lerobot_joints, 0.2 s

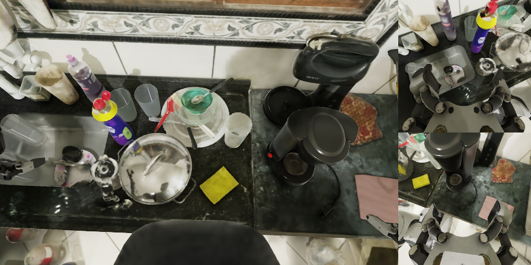R joints 21 49 20 -125 25 -28 67, 253 -456 252, 77 29 -57, 34 -94 -1, 121. L joints 110 -31 -160 -116 -8 -18 -81, 356 447 259, 74 -33 -58, -38 -92 3, 121. Camera 186 -9 804, 40 2 -92, 4 -100 0
{"right_j1.pos": 21.1, "right_j2.pos": 48.7, "right_j3.pos": 20.1, "right_j4.pos": -125.4, "right_j5.pos": 25.3, "right_j6.pos": -28.2, "right_j7.pos": 67.2, "right_grip.pos": 100, "left_j1.pos": 110.1, "left_j2.pos": -31.1, "left_j3.pos": -159.6, "left_j4.pos": -115.8, "left_j5.pos": -8.1, "left_j6.pos": -17.9, "left_j7.pos": -81.2, "left_grip.pos": 100}

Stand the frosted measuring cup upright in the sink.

{"right_j1.pos": 21.1, "right_j2.pos": 48.7, "right_j3.pos": 20.1, "right_j4.pos": -125.4, "right_j5.pos": 25.3, "right_j6.pos": -28.2, "right_j7.pos": 67.2, "right_grip.pos": 100, "left_j1.pos": 110.1, "left_j2.pos": -29.9, "left_j3.pos": -159.3, "left_j4.pos": -115.6, "left_j5.pos": -8.5, "left_j6.pos": -17.4, "left_j7.pos": -80.8, "left_grip.pos": 100}
